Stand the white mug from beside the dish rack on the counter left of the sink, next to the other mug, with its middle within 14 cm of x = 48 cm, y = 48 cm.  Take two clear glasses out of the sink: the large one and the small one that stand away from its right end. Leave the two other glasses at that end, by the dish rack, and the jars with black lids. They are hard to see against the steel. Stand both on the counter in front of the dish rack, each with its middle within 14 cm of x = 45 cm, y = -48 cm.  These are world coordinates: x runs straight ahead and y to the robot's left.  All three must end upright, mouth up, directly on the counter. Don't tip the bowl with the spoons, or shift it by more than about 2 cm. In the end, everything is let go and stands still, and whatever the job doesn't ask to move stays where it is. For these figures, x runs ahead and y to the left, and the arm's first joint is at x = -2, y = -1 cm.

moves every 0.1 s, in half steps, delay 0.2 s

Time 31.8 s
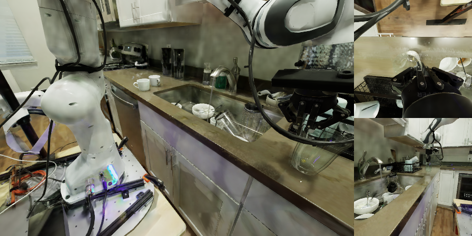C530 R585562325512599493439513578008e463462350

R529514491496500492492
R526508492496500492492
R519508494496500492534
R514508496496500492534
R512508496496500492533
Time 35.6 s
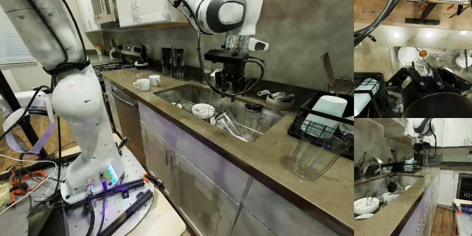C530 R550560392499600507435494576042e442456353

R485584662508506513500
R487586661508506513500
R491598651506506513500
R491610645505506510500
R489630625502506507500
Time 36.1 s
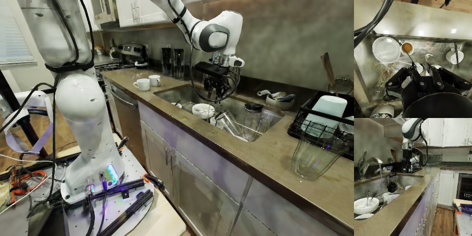C530 R544574418493599513436486575042e451459362

R485644611501506504500
R486636590499506504500
R489624576499506504500
R495592558501506504500
R502564545501506503500
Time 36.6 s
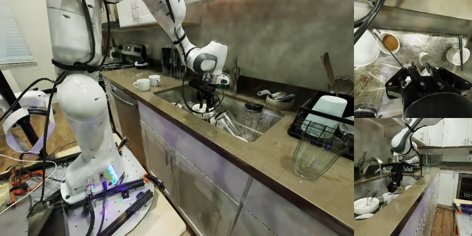C530 R539598436491599513436485575042e462465374

R508532532501506503500
R509512524501506503500
R507502522501506503500
R506500521501506503500
R504500518501506503500
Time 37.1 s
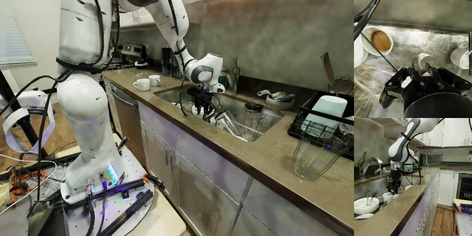C530 R538606440491599513436485575042e466469379

R502502518501506503500
R502502518501506503500
R502502518501506503500
R502502518501506503500
R502502518501506503500
R503502516501506503500
R503504510
R503504503
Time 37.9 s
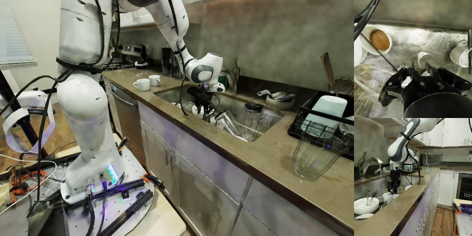C530 R538606442492599513437484576042e467470379

R503504499
hold
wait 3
R499518502
R496538505
R495564509
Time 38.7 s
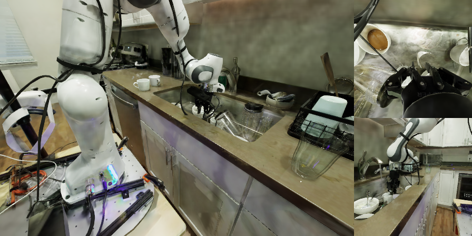C530 R539607442491599514438484577042e468471380

R494584513
R494578513
R498566512
R501544509
R504528508
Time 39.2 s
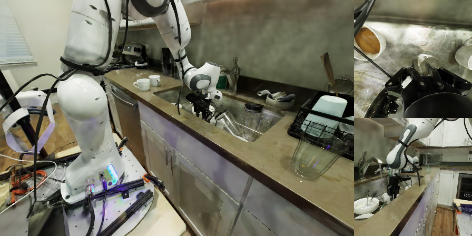C530 R537619444490599513439484578042e472475383

R505512504503496499460
R504504501503496499460
R504500501503496499460
R503498499500496500470
R502498501500496500480
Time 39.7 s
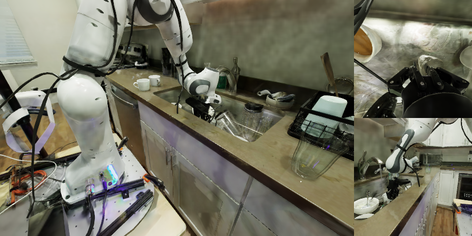C530 R537623444490599513440484578020e474478385

R500500500500496500490
R499500497500496500493
R499500497500496500493
R499500497500496500493
hold
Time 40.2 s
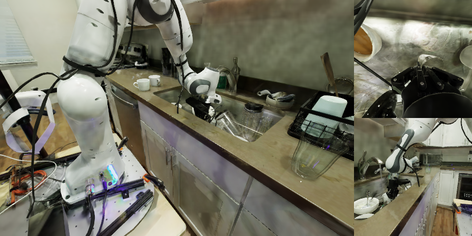C530 R537623445491599514439484578007e474478385

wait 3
R499484497
R499468497
R499432497
R499398497
R497354490
R498324480
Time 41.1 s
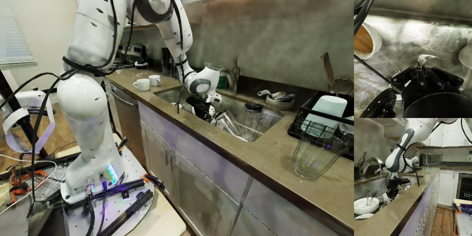C530 R538617446491598515438483577007e471474382

R502308465498500499493
R504306453497502497493
R505312441498504495493
R506322434498506493493
R503346436498506495493
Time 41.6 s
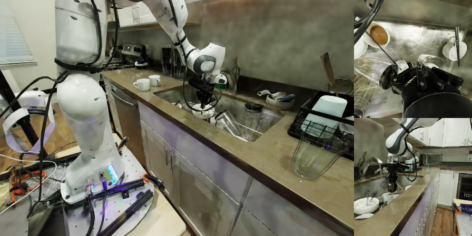C530 R541588444492598517436482575007e462465374

R500368439498506495493
R496404450497504497493
R495432460494504498493
R491460470494502500493
R491478478494502500493
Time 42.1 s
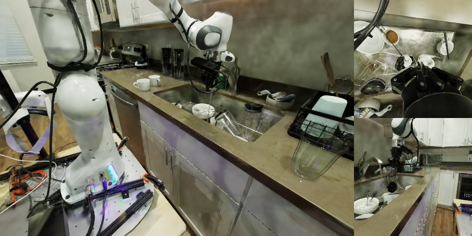C530 R543565437496598519436483575007e451459365

R494488481496504501493
R494488481496504501493
R494488481496504501493
R493488483496504501493
R493488483496504501493
R493488483496504501493
R493488483496504501493
R493488483496504501493
R493488485
R493490489
R494494494
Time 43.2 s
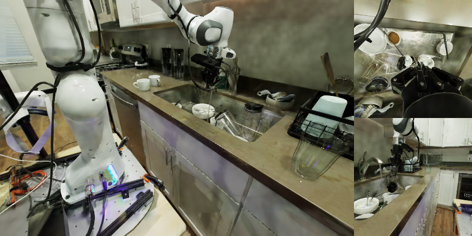C530 R543563435495598518437483576007e450458364

R494500498
R496504501
R497504501
hold
hold
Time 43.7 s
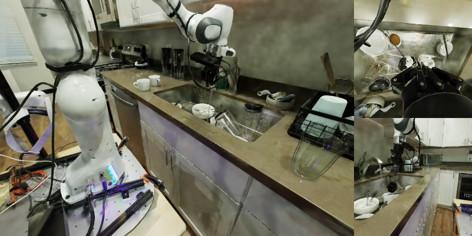C530 R542563434495598517438484576007e449458363

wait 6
R513500486
R526498469
R547498436
R565496408
R585496381
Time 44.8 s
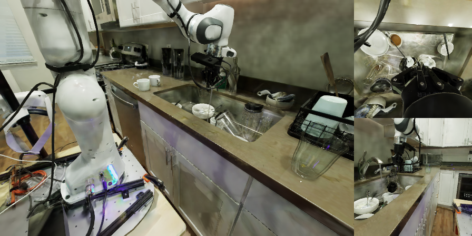C530 R545563429496599517439485578007e449458362

R595494363
R602494357499494502493
R605498358499492504493
R608502364501492504493
R611506367501492504493
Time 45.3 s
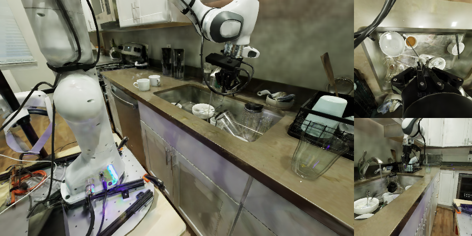C530 R560561404498599516440486578007e453459359

R615508368501492504493
R616508371502492505493
R617508373504494506493
R620508372504494506493
R620508372504494506493
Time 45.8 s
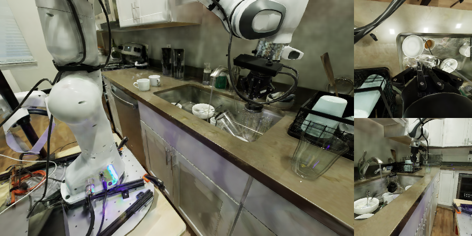C530 R578560375498599514439488578007e464463357

R622508371505492504493
R620514378507492504493
R615518385507492504493
R597540413507492504493
R580560439508492503493
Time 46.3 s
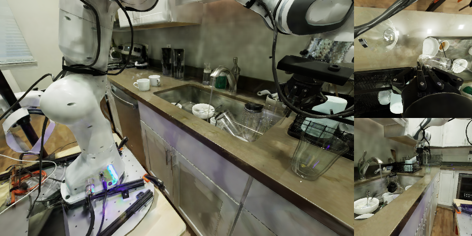C530 R597559346497599513440487579007e480473353

R558580471508492503493
R541588491508492503493
R528574503508492501493
R525556507507494498493
R523540506508494496493
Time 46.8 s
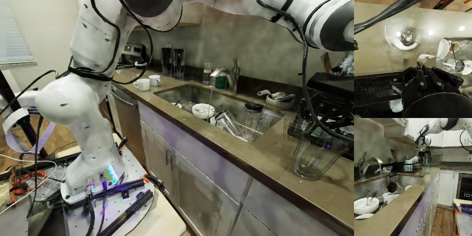C530 R603570339494599513439486578007e490482351

R523532508508496496493
R521526507508496494493
R521522507508496494493
R513520511508496494535
R506520513508494496535
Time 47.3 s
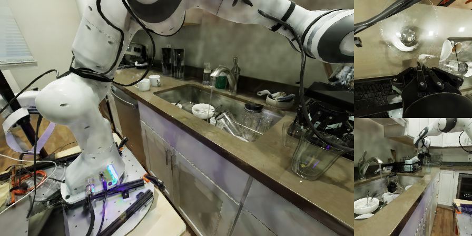C530 R604573339493599512439486578007e492484351

R506520513510494497534
R506520513510494497525
R504520512510496497515
R504520512510496497506
R504520512510496497500
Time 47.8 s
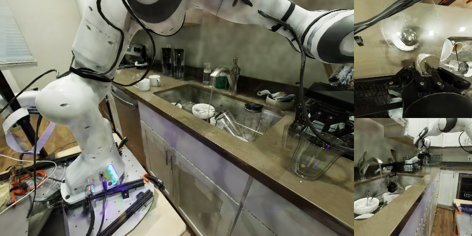C530 R604573339494599513439486578042e492484351

R504520512508496496500
R505520510508496496500
R505520510508496496500
R505520510508496496500
R504520512510496497500
R504520512510496497500
R504520512510496497500
R502520511508496496500
R504500508508496496500
R504478501507496498500
R506434496507496498500
R505398491507496498500
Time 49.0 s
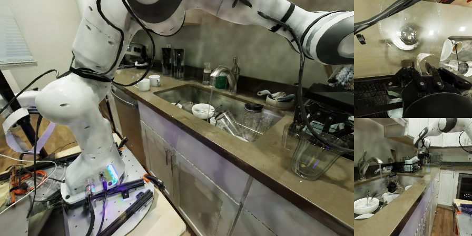C530 R604573340495599513439486578041e491483351

R492382497506496500500
R480380504506496502500
R475410511
R475442512
R483476507
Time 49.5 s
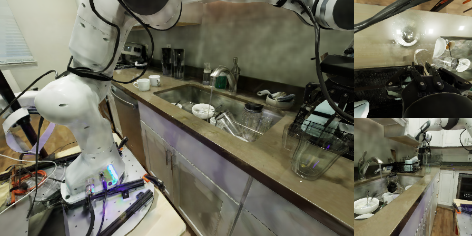C530 R604552340497599516437486577041e488480350

R488498504
R490508503500500506500
R493510502
R493510502
R494510500
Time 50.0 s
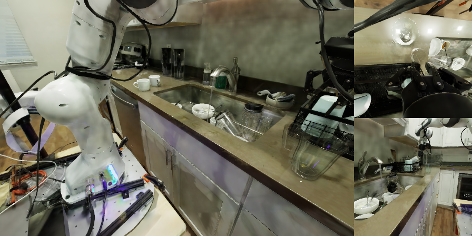C530 R602548341497599517437485576041e486478349

R494510500
R494510500
R494510500
R498510499
R501508498
R503506497
R503504497
R503502497
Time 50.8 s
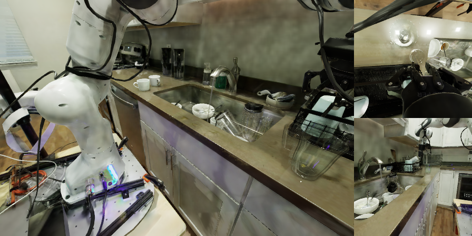C530 R601549341495598516437484576041e486478349

R505502498
R504502499
R504502499
R505502498
R503502497
R503502497
R503502497
R505502498
R505502498
R505502498
R505502498
R504502499
R504500499
R504500499
R504498499
R504498499
R504498499
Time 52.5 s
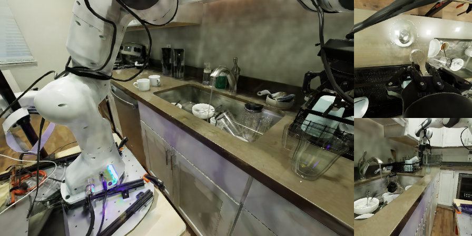C530 R601549341495598517437484576041e486478349

done
